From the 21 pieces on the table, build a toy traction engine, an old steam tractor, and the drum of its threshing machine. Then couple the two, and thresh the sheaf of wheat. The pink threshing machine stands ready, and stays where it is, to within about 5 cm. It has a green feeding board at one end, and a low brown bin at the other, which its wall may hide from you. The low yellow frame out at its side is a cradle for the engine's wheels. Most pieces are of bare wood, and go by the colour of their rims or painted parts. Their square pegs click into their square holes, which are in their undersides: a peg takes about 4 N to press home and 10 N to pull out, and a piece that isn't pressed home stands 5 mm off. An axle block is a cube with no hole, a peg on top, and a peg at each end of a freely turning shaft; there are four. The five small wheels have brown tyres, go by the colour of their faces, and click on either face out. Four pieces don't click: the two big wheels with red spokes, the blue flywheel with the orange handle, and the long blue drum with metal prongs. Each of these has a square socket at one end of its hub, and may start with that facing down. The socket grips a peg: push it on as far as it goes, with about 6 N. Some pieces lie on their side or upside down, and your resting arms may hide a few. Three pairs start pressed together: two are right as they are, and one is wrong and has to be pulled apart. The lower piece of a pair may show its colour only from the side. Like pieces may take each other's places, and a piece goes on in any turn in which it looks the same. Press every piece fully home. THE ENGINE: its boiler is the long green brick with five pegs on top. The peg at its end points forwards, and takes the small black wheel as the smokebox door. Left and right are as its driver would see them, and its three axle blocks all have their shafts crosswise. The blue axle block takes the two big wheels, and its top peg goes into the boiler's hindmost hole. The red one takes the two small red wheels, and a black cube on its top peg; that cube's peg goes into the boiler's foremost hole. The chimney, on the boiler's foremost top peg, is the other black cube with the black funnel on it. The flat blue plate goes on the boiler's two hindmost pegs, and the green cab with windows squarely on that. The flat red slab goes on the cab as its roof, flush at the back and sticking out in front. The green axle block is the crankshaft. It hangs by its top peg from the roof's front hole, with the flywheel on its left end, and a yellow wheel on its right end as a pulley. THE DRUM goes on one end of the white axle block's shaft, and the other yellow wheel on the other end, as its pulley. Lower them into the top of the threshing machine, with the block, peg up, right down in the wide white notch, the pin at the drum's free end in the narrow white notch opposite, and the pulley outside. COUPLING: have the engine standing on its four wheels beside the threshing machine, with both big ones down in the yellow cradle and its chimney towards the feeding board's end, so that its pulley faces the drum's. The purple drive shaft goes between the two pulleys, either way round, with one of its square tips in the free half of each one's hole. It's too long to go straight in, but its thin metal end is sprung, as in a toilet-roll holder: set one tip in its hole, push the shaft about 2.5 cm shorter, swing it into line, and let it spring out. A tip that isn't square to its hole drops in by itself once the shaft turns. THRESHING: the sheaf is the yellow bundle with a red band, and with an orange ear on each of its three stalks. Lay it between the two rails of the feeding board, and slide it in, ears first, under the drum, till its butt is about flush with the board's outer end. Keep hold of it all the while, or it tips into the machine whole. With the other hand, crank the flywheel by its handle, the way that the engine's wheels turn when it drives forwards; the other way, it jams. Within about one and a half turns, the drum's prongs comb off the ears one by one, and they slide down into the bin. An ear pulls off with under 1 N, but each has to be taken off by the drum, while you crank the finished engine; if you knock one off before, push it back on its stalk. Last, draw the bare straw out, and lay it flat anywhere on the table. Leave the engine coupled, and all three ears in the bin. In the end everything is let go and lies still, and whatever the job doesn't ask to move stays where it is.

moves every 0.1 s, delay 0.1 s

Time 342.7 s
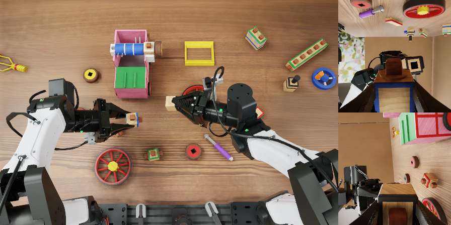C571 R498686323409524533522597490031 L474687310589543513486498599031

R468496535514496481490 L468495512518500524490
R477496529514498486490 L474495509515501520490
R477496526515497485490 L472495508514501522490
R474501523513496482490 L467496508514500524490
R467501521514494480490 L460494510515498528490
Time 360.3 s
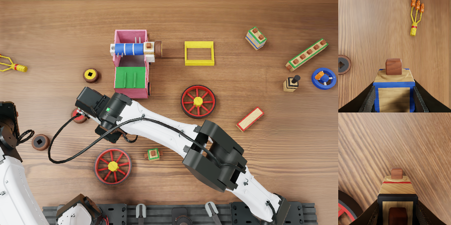C571 R454715311475596511550503587031 L394672310458574552502444582031

R498499502
R497499502
R497499502
R497499501
R498499501
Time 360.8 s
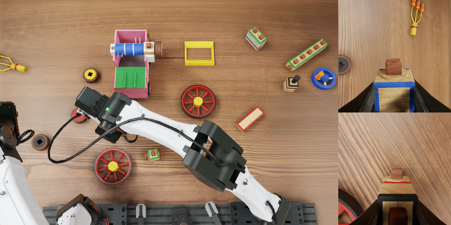C571 R454715311476596511550503587031 L394672310458574552502444582031

hold
R500491501
R502483500
R513473505500496500490
R523464510501491501490
R531461515502487503490
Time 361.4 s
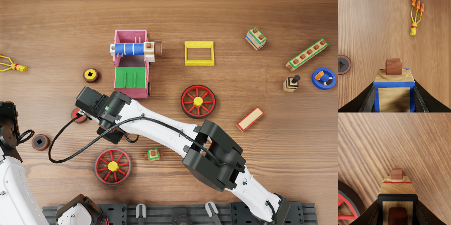C571 R457715310480598508549503587031 L394672310458574552502444582031

R538459516503484505490
R539462510503483505490
R539469504502481505490
R540476500502480505490
R540480499502480505490
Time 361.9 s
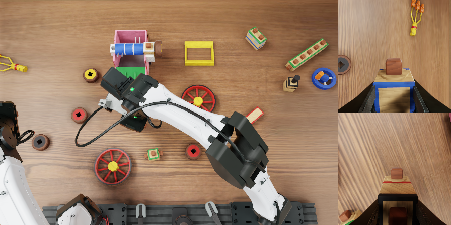C571 R473709316481598504534503594031 L394672310458574552502444582031

R540483497503480506490
R539486495504479506490
R538488493503480506490
R524487494503484506490
R517492494503487506490
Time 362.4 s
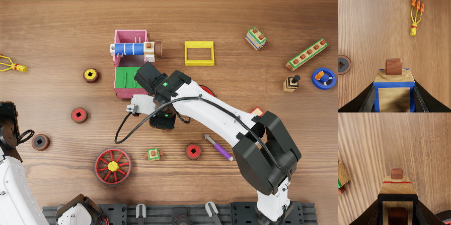C571 R491710315480598498514505599031 L394672310458574552502444582031

R514497493504489507490
R517499492503490506490
R515496494502492505490
R508495496503494505490
R502495497503496506490
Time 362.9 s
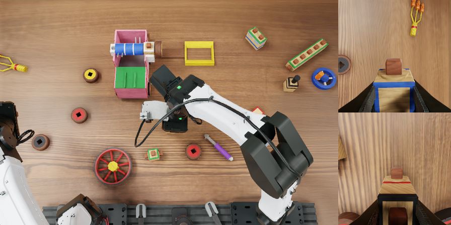C571 R497714314479598496503505600031 L394672310458574552502444582031

R501495497502497505490
R501495497502498505490
R501497497502499504490
R501499497501499504490
R501501497501499504490
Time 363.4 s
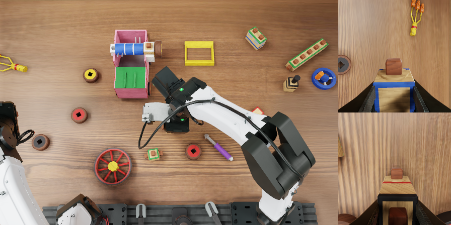C571 R498715314477597497501504600031 L394672310458574552502444582031

R501502497501499503490
R501503496
R501502496
R501502496
R501502496
R501502496
R501502496
R501502496
R501502496
R501502496
R501502496
R501502496
R501502496
R501502496
R501502496
R501501498
R500500499500500500490
R500500499500500500523
R499500500500500501523
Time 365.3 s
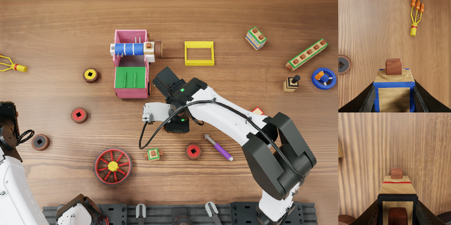C571 R498715314476597497501503600032 L394672310458574552502444582031

R500500500500500501519
R499496501
R498495501
R498495501
R500487501
R502478501
R502468502
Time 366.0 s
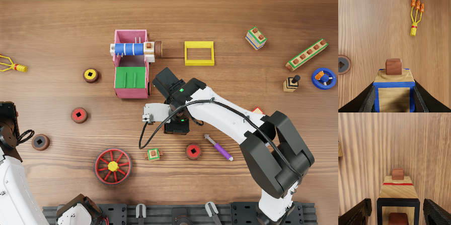C571 R498716313477597496501505600052 L394672310458574552502444582031

R502459506503501503500
R505458520504508503500
R509462533504516503500
R509473529504515502500
R513481530503518500500
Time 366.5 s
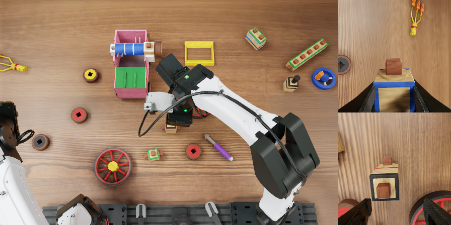C571 R500706319477597497509505599052 L394672310458574552502444582031

R517487531501521498500
R514491527501517498500
R518496529500520498500
R521497530499522497500
R518497525500518498500
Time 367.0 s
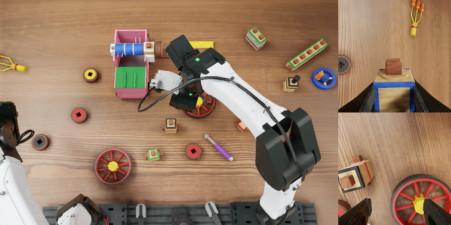C571 R505702329477597503531504595052 L394672310458574552502444582031

R520497527500519497500
R523497529500522497500
R519497525500518498500
R524498526500520497500
R526498528500522497500
